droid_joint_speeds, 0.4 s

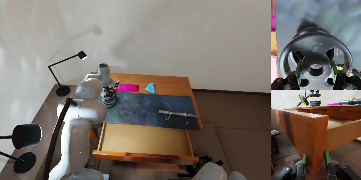R joints 50 -84 -148 -119 -4 112 -146, 220 -448 -100, 54 84 -2, 84 -54 1, 40. L joints -5 36 6 -90 -4 125 83, 696 311 124, -1 0 -100, -98 -17 1, 64. Camera -64 44 1097, 65 2 -76, 6 -100 3

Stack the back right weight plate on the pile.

[0.00, 0.00, 0.00, 0.00, 0.00, 0.00, 0.00, 1.00, 0.00, 0.00, 0.00, 0.00, 0.00, 0.00, 0.00, 0.73]
